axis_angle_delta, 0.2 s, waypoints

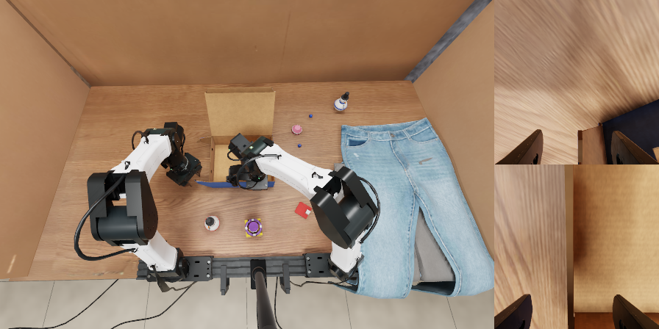R 275 -3 64, -1 0 -100, 100 -2 -1, 47. L 291 219 61, -16 -19 -97, 78 -62 0, 43. Camera 43 25 826, 36 0 -93, -3 -100 -1

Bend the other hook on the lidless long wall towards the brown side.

right gripper: 4.8
left rotation: 0.15 0.18 0.97 0.1; gripper: 4.4
